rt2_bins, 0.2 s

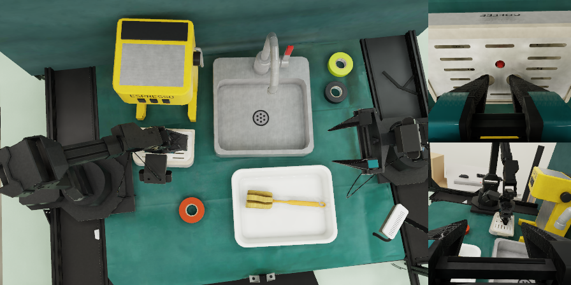R -2 -181 303, -1 100 1, 99 1 11, 67. L 99 240 42, 12 -3 -99, 16 99 -1, 23. Camera -130 118 1218, 18 -2 -98, -11 -99 0

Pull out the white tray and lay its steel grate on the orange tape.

0 128 128 128 128 128 128 0 108 132 128 129 137 130 166
